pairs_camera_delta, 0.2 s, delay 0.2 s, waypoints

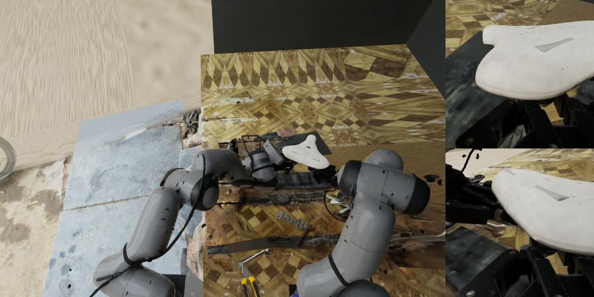R 449 93 1319, -66 -41 63, 74 -46 48, 27. L 360 63 1350, 88 -12 47, 41 69 -60, 28. Camera 1214, -2 -55 -83

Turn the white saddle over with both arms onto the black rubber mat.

R: position x=+0 y=+0 z=+1 rotation rx=+0.4 ry=+0.1 rz=+0.1 grip=-27 | L: position x=+2 y=-2 z=-6 rotation rx=+0.1 ry=+0.6 rz=-0.1 grip=-28
